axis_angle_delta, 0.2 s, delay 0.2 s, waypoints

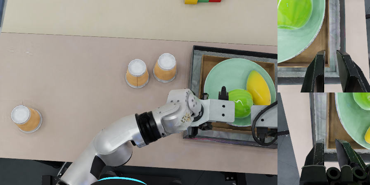R 252 -339 104, -2 16 -99, 100 -6 -3, 16. L 259 -190 101, -6 -53 -85, -100 6 3, 16. Camera 76 -23 911, 30 2 -95, 6 -100 0

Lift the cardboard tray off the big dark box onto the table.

right position: -0.1 -0.3 -3.0; rotation: 0.66 -0.64 -0.40 0.3; gripper: 1.5
left position: 0.0 0.0 -3.0; rotation: 0.01 -0.99 -0.14 0.6
